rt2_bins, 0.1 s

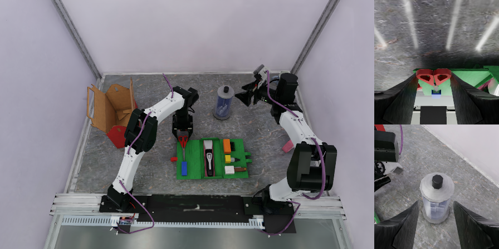R 426 -197 243, 60 78 -18, 79 -62 -2, 50. L 304 57 39, -20 0 -98, 3 -100 -1, 45. Camera -153 -5 970, 50 4 -87, 2 -100 -4

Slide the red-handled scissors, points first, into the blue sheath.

0 128 128 128 128 128 128 107 127 128 128 128 128 128 198
